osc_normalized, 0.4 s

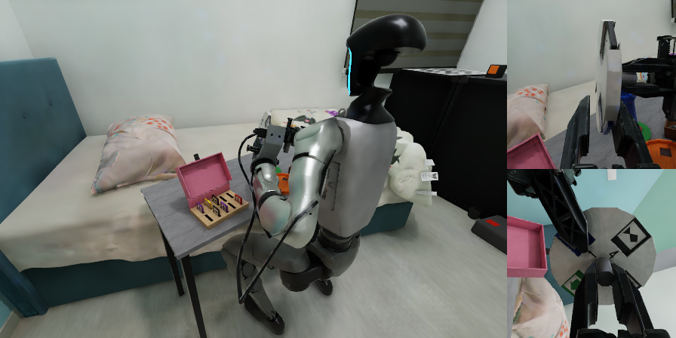R 228 70 324, 21 93 30, 0 -30 95, 15. L 218 112 312, 81 -52 27, -45 -85 -28, 20. Camera -272 501 563, 70 -51 -49, -59 -81 0

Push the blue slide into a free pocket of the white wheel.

[-0.002, 0.001, 0.001, 0.002, -0.003, -0.004, 1.00, -0.003, 0.002, -0.003, 0.005, -0.006, -0.002, 0.49]
